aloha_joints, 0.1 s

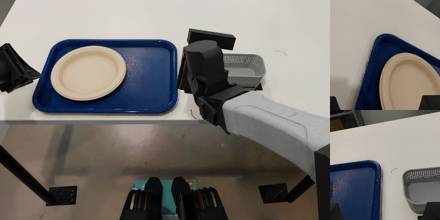R joints 26 118 83 9 20 20, 539 -38 109, 91 6 -40, -1 -98 -18, 34. L joints 22 129 102 -11 27 -15, 569 382 81, 82 -16 -55, 14 -87 47, 30. Camera 60 24 625, 59 0 -81, -1 -100 -1
[0.377, 2.252, 1.774, -0.194, 0.471, -0.255, 0.41, 0.447, 2.060, 1.457, 0.162, 0.352, 0.356, 0.46]

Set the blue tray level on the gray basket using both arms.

[0.373, 2.241, 1.735, -0.091, 0.441, -0.152, 0.42, 0.457, 2.221, 1.617, 0.202, 0.376, 0.380, 0.48]
